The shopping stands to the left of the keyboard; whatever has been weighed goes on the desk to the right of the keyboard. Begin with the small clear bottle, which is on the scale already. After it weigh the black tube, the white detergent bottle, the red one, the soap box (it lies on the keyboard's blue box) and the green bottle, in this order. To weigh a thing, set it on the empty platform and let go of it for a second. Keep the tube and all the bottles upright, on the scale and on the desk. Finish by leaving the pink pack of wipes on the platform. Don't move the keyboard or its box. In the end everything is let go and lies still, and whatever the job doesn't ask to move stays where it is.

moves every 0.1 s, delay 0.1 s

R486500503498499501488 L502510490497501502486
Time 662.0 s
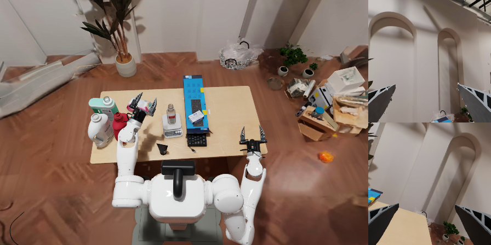C560 R602769403504490599593463493084e571778265 L452743438539470587591501459084e427786304

R473501506496498502488 L503520480494502503486
R454500510494495502494 L504534468490503505493
R444500513493494503500 L505542461488504507500
R436498514492494503500 L506548455485504509500
R433498515491493504500 L507551452483504510500
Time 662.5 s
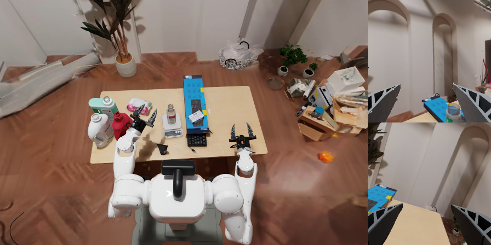C560 R583770408499502600594466502072e570780267 L455757424545487588589503455071e423785290

R431496515491492505500 L508550451482506510500
R432497515490492504500 L507551451481506511500
R431497515489491504500 L506550451482505511500
R431496515489491505500 L507550450482506510500
R432496515490492505500 L507550450483506509500
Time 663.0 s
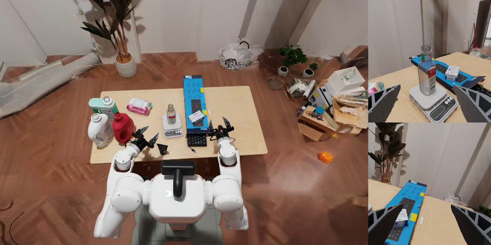C560 R549771417485522596595477520072e568785282 L458783399552524582584503445071e415775268

R432497515490492505500 L507549451484505509500
R432499516489492505500 L506544456487504507500
R432498516490492504500 L507538461490503505500
R433499515491493504500 L505528472492502504500
R459499509495496502500 L503512487496501501500
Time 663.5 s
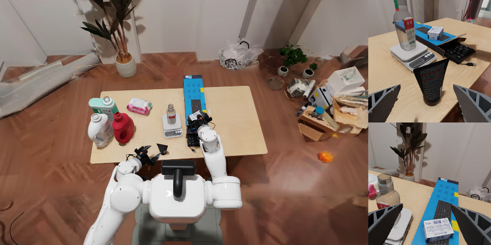C560 R511770426468537587593494537072e559787310 L461806376553550569579500439071e411765256

R461502509493497499500e528477551 L502507492498501501500
R453501511493496500500e503481548 L501506494
R450501511495495501500 L501503496
R465501508496497501500
R477501504497498501500e494492518
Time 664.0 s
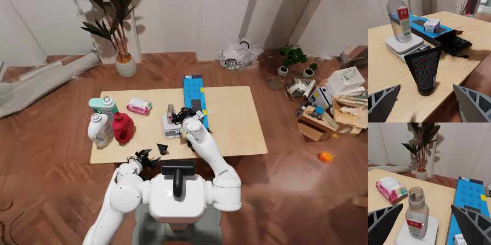C560 R492771430463545581591499542072e562781329 L461808374553551568579500439071e411763254

R490501503e501494510
R498502501
hold
hold
hold
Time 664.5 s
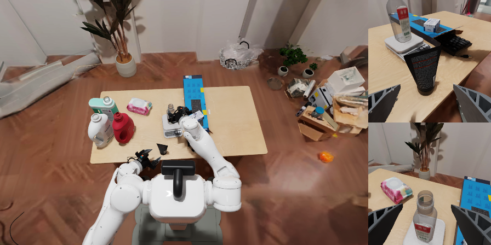C560 R488771431462547580590500543072e561779333 L461808374553551568579500439071e411764255

R497508503 L503508505
R495516507 L506516511
R492524512e510491510 L509524518
R491527516e509489513 L512528522
R491524518 L515525523
R490520519 L516521524
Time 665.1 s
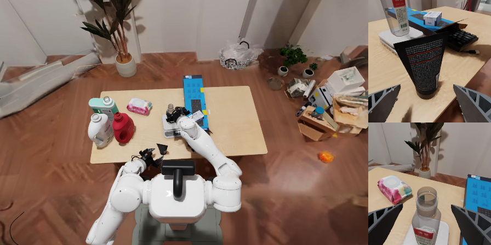C560 R484780437461546580590501543072e564776336 L465819381553552567579500438071e413770262

R490513517 L514515521
R493510515 L512510518
R495505510e499492510 L508506512
R497504506e502493508 L505504508
R499502503500500499460 L503502505500500500460
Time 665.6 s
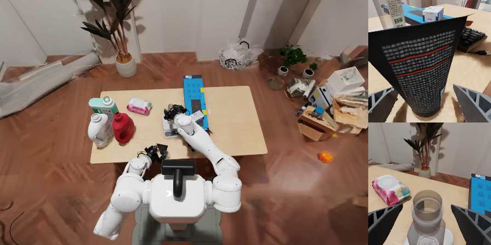C560 R480786444461546580590501543072e561774341 L471825389553552567579500438071e416777270

R499502502500500499460 L502501504500500500460
R499501501500500500460 L501501502500500500460
R499501500500500500461 L500501501500500500460
R499501500500500500462 L500501501500499500460
R499500500500500500462 L500501501500499500460
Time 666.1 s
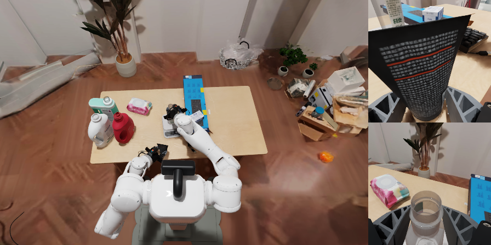C560 R480786445462546580590500543039e561773342 L472825390553551568579501438041e416778271

R499497500 L500497500499500499460
R499494500 L500493500
R500486500 L499487501
R499479500e503492508 L500482502
R498471502e503490510 L500484501
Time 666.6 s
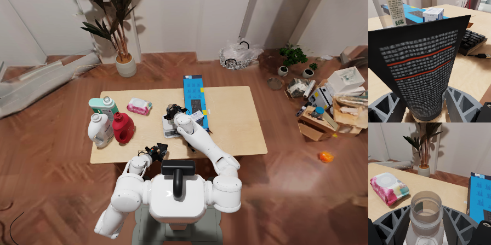C560 R480785445462548579590500543039e561772343 L472823390553552567579499438041e416778271

R499470502 L500488500
R499477501 L499494500
R498481501 L499497500
R498487501
R499490502e504494505
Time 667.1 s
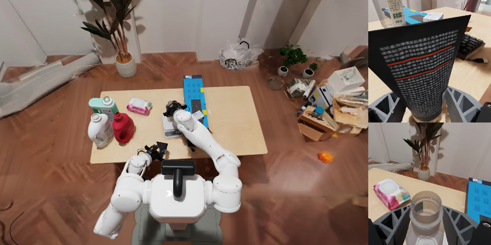C560 R480777445462548579590499543039e561770346 L472819390553552567579499438041e416777271

R499493501e504495504 L500498501
R500494501 L500498501
R499494501
R500494501
R499495501
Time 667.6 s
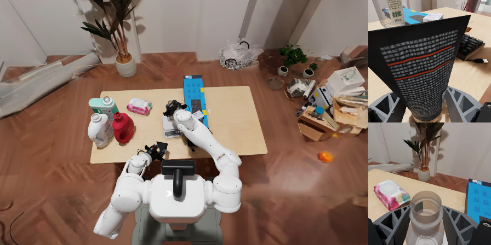C560 R480776445462548579590499543039e562768346 L472819390553552567579499438041e416777271

R500496501
R500497500
hold
hold
hold
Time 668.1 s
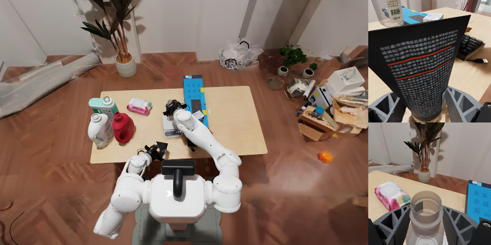C560 R480775445462547580590500543039e563768346 L472819390553552567579499438041e416778272

hold
R511496503500501500490 L501491507501498500490
R521492505500503500490 L503483515501496500490
R539491509500506500490 L506476528501493500490
R548493510499507500490e527493496 L508474536501491500490
R560497514500509499490e533491493 L512476548502488499490
R565497515501510499490 L513482555501486499490
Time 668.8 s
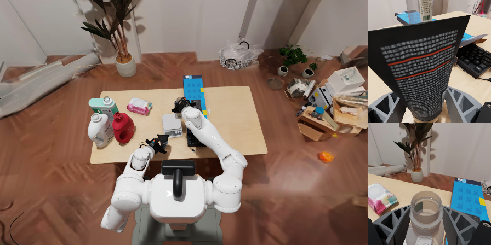C560 R500771449470547583594500534039e572766344 L473810405541552575587501451041e425784282

R567500514500510500490 L516490561501485499490
R566502514500510500490 L516494566501483499490
R567501514500510500490 L517501561500485499490
R567502514499510500490 L516505557501486499490
R569503515499511500490 L512512544501489499490
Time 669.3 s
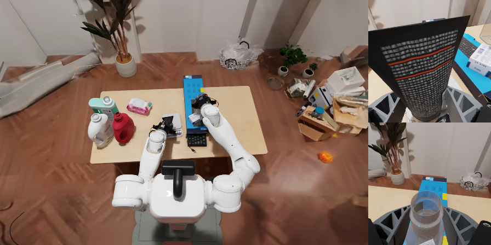C560 R531771456484547587598500519039e585763339 L478809433520552583597501476041e445790303

R568503515500511500490 L511516531500493499490
R569503514500511500490e519487492 L504517517499496500490
R569502514499511499490e517486494 L504515508
R570501515499511499490 L501510503
R569500515500510500490 L501505501
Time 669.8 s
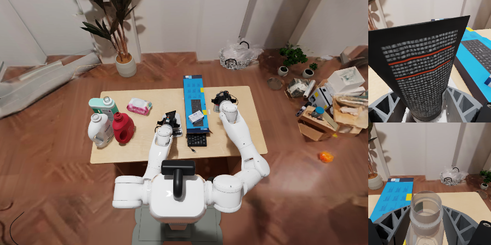C560 R565771463500547588600500500039e594757335 L482816444513552585599500485041e455788313

R570500514500511500490 L501502500
R571500514500511499490 L501503500
R568502514500510499490 L501502499500499500536
R567505513500511500490 L501502498500499500536
R558515511499509500490 L501502498500500500529
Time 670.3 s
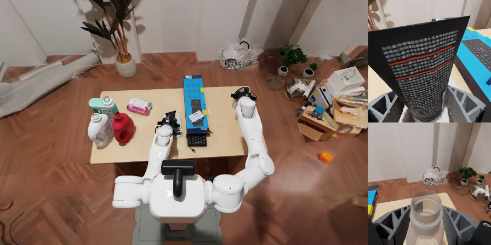C560 R603772470518547587598500480039e596752337 L482816445512551585599500486066e455788313

R550523509499508500490 L501502498500500500509
R539535507499506500490e488504510 L501502499
R532541505499505500490e486506511 L500503499
R522540503499504501490 L500503498
R518534501499503500490 L501503498
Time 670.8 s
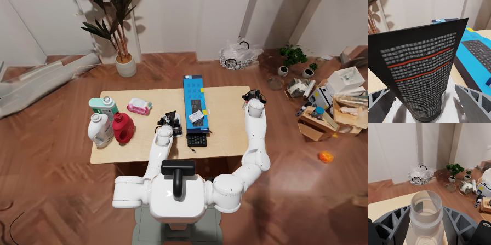C560 R622787474526547584596500470039e592751342 L482816444512551585599500486075e455788313

R510524501 L501501499
R505518499
R502509500
R502506499
R502503499
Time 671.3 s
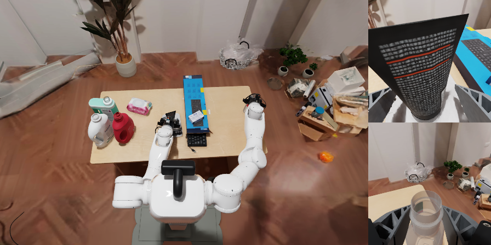C560 R624795474527547584595500469039e589752344 L482817444512551585599500486075e455788313

R501504499
R501503499500500499534
R501502498500500499534
R501503497499500500528
R502507496498501500508
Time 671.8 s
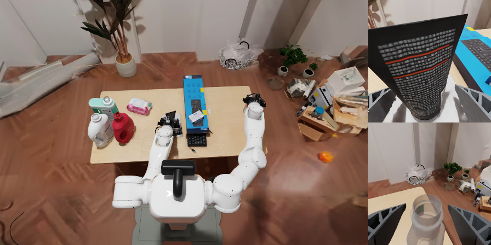C560 R624794475527546585595500470067e589752344 L482817444512551585599500486075e455788313

R502507496
R500507497
R500507497
R501505498
R501504498
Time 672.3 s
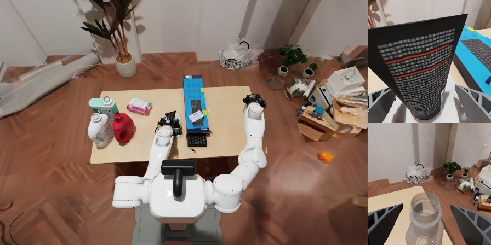C560 R624794475528546584595500469071e589752344 L482817444512551585599500486075e455788313

R500503499
hold
hold
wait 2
R498495492 L499495493
R495489485 L498489485
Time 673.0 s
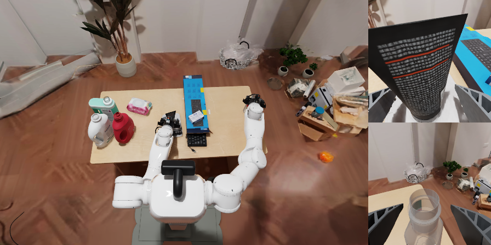C560 R624795474528547584595500469071e590752343 L482816444512551585599500486075e455788312

R487484479501498500500 L492480477
R479482476501497500500 L485475472
R466487475500495500500 L475469471501498500500
R455489477500493500500 L467466471502497500500
R443495480500491500500 L458462473503497500500
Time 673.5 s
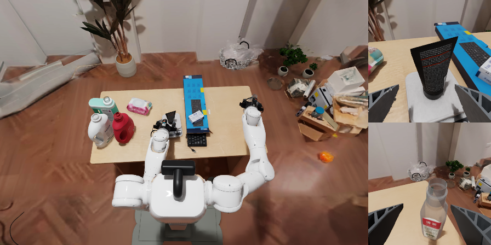C560 R610789461523548585597500474071e598758329 L473802430510551586599500488075e451790300

R438498482500490500500 L452461475503497500500
R434500482500489500500e494516487 L447461476503496501500
R436499483500489500500e492517489 L447462475503496501500
R434500483500489501500 L446464475504495500500
R435499483500488500500 L444466476504495501500
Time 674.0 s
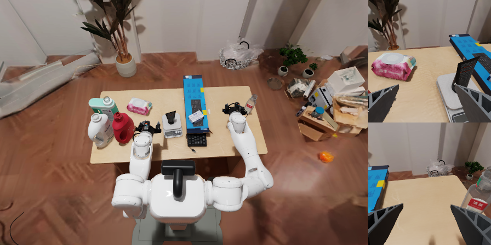C560 R581789453509549587600500490071e597763322 L450785418506547588600500493075e441789291

R434501482500487500500 L442469475503495501500e442485478
R435501482500487500500 L440469475503494502500e447483476
R434501481499487500500 L440469475504494503500
R434501481499487500500 L442469475504494502500
R434500482500487500500e483513505 L440473478503494502500
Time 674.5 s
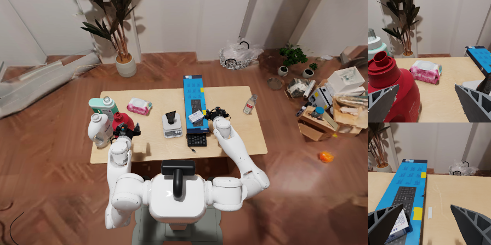C560 R547790444489550586599500513071e593768321 L422769406498541591600499502075e421783280

R435499483500488500500e481513507 L438476481503494502500e474480479
R434500482499489501500 L434484487503494501500e470477479
R434499482500489500500 L431490492502495502500
R434499482500490500500 L438495496502496501500
R435500482500491500500 L446496498502496501500
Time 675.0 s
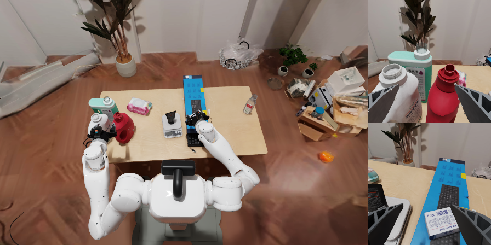C560 R514791435472551581595499533071e583773326 L390760399491536593599500510075e410774271

R443499484500492501500 L463499499501497500500e483483493
R451500486499494500500 L475498500e484484492
R468500491500496500500 L488500499
R478499494500497501500e495497509 L496499500
R492500499e500496507
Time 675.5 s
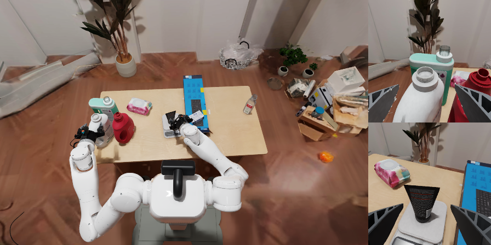C560 R489791429463552577590500543071e572777331 L376760399487535593599500514075e404768269

R498499500 L500498501e496495496
L500498501e496495496
hold
hold
hold
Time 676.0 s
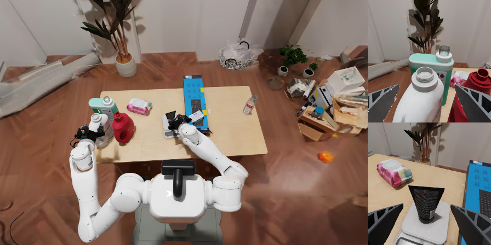C560 R487791428462552577590501543071e572776332 L376760399487535593599500513075e403767269

hold
hold
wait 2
R498508503 L498504507
R496517506 L496508514
R494528509 L495511523
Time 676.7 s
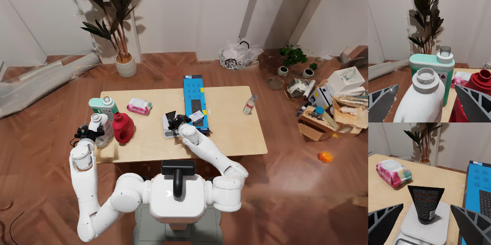C560 R487793429463551577590500543071e571776332 L375760401487535593599500514075e402767270

R493534511 L494512528
R492536512 L496511528e485494519
R492535513 L497510526e486493518
R491527516 L498508521
R491522518 L499506518
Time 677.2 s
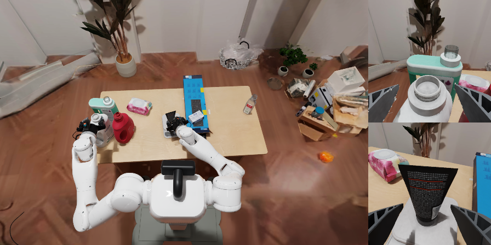C560 R483811436462551577590500544071e566776335 L372767415487535593599500514075e396765279

R491515517 L500503512
R492512515 L501501507
R495507510 L500500505501500500460
R497504506 L500500504501500500460
R498503503500500500460 L501501502500500500460
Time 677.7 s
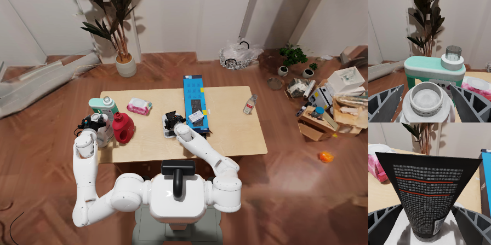C560 R480816443463552577590500543071e561775339 L372768418487534593599500514042e394765283

R498501502500500500460 L501500501500500500460
R498501501500500500460 L500500501500500500460
R499501501500500500460 L500500501500500500460
R499501500500499500460 L500496501
R499501500500499500460 L501492500
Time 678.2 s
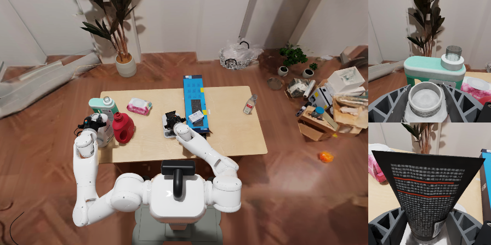C560 R479816444463551577590500543044e560775339 L372768418487534593599500514042e394765283

R500495500 L501490500
R500490500 L500489501
R500479501 L500489502
R500470502 L500489502
R499473502 L500489502
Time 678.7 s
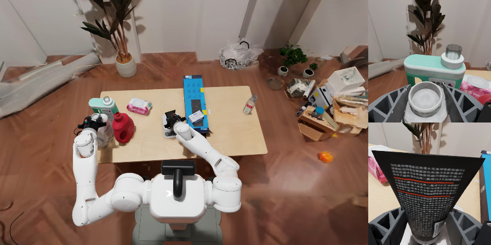C560 R480812443463552577590500544044e561775340 L372768418487537592599500514042e394764283

R499481501e498501499 L500489501
R500490501e497502498 L499489501503500500490e497496498
R498495500 L499490500503500500490e497496497
R498497500 L499486499504500500490
R498497500 L498483498505500500490
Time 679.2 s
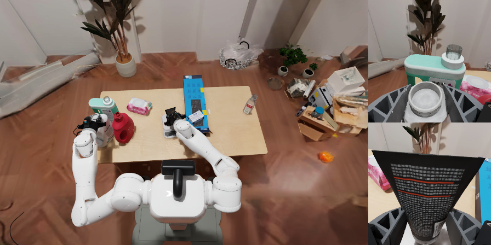C560 R480806443463552577590500544044e561775340 L372768418487536592599498514042e393764283

R499497500 L497478497506500500490
R499497500 L497474497506500500490
L498478499505500500490
L499485501504500500490
L500490501
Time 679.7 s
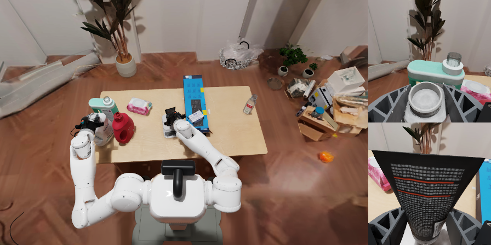C560 R479805443462551577590500544044e561775340 L371763416488533594599496514042e394764281

L500490501
L500489501
L500489502
L500490502
L500492501
L500494501
L500496501
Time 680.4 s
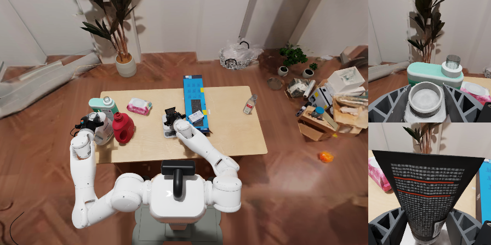C560 R479805443462551577590500544044e561775340 L371761416488531594599496514042e394764281

hold
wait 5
R510496501500502500490 L499500499
R521492502500504500490 L499500498
R538491503500507500490 L497500494499501500490
R549492503500508500490 L496502491499502500490
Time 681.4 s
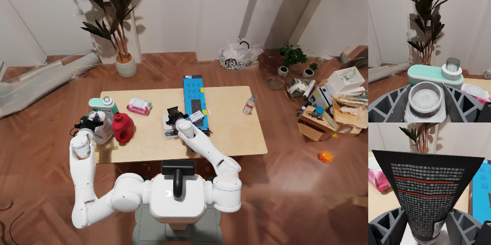C560 R486803444465551579592500540044e564775338 L371760416488530595599496513042e394764281

R559496504500509500490 L494503487499503500490
R564498504500510500490 L493504484499503500490
R567500504500511500490e523502478 L491504479499503500490
R567499504500511500490e520502478 L490505476499503500490
R567500503500511500490 L490506472498504500490
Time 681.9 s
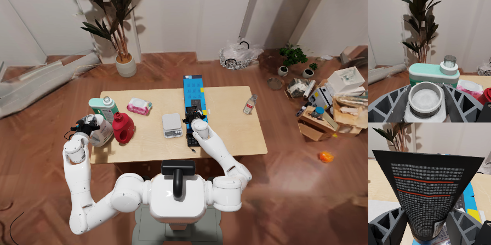C560 R517801445480551583597500524044e577775329 L369759409495530595600497506042e394761275

R567500504500511500490 L491506469498505499490
R566500504500511500490 L494506466499507499490
R567499504500511500490 L497506464499509499490
R567500504500511500490 L503507465498509499490
R568501504500511500490e512496488 L507508466498509499490
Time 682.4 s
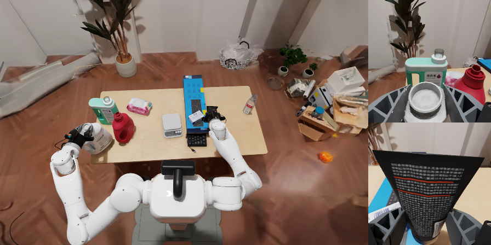C560 R552801447496552586600500504044e587773321 L370758394511529595599498490042e397757264

R569501503500511500490e509497489 L515507470498510499490
R570501503500512500490 L519507474498510498490
R569501504500512499490 L525506479498509498490
R568501504500511500490 L530506483498509498490
R568502503500511500490 L534505489498509498490
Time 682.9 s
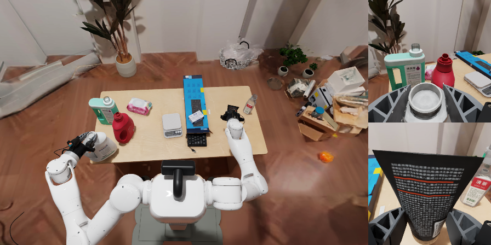C560 R586801448513551585599500485044e593770317 L381758382529530591595498470042e400754256

R568502503500511500490 L535506494498508498490
R559510503500510500490 L536506499498506498490
R554518503500509500490e497500507 L539508502498506497490
R542530502499507500490 L539508506498504497490
R535537501500507500490 L538507509497502497490e504510504
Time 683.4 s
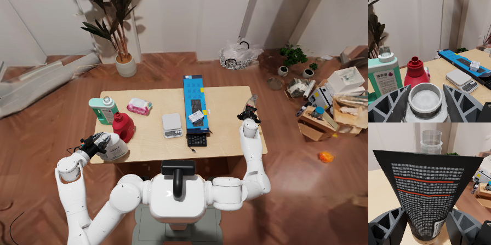C560 R616807449527551582595500469044e595767318 L400758382541530586591500457042e402754255

R524538500499505500490 L538505512498501497490e503513508
R518536499499503501490 L538505515499501497490
R510525501 L537505517498500497490
R506519499 L537505518498499497490
R502510500 L537502519498499497490
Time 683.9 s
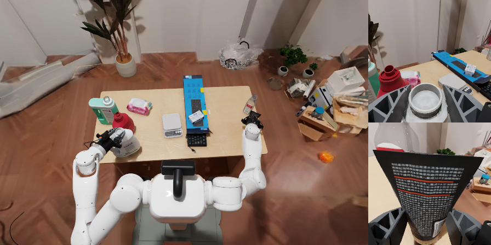C560 R627823450532551580593501463044e591769323 L419758392540530586591499458042e401759261

R501506500 L537501519498499497490
R500503501 L536500520499498498490
R500502500 L534499521
R500502499499501500533 L535497522499499498490
R500501499499501500533 L534495522499499498490
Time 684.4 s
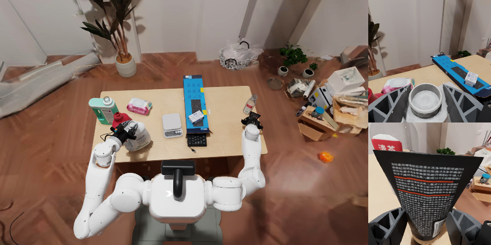C560 R627825449532551580593500463046e590769324 L434757402536530588593498463042e398764272

R499501499500500500526 L534494523499499499490
R499501500500500500507 L534493523e490502544
L534492524e489497545
L533494525499501500490
L531496528
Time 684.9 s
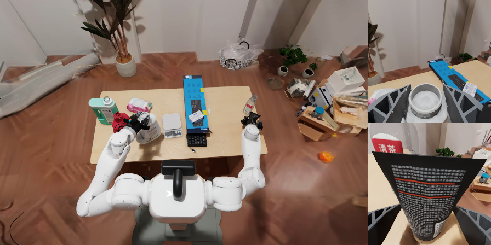C560 R627825449532551579593500462075e590769324 L450752414534531589594497465042e395767294

L533496529e505500549
L536496529e506496548
L536498530
L535499533
L538500532e521498544
